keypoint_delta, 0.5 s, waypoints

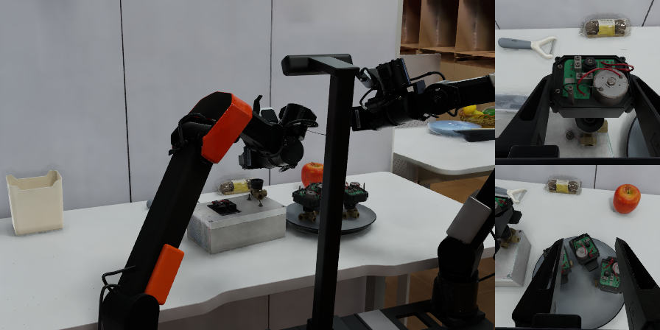R 230 275 1359, -49 34 80, 86 1 51, 44. L 17 364 1382, -35 33 88, 93 0 37, 64. Camera 528, 0 26 96, 100 0 0

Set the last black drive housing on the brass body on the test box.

R500500500496499498504500502 L506506483492501495515502505
